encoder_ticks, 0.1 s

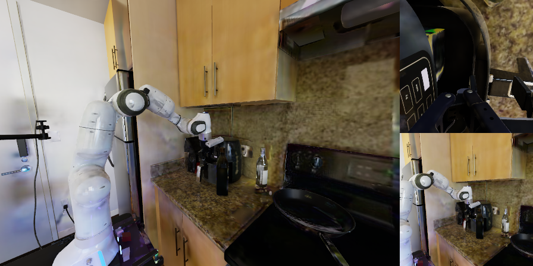R joints 8 14 -2 -107 4 130 -92, 650 70 188, 15 3 -99, -99 -3 -15, 49. Camera 32 -641 528, 61 78 -15, 79 -62 -2
2134,2203,2022,827,2099,3526,1001,49

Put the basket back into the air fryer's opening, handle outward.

2137,2069,2028,721,2082,3490,1017,49
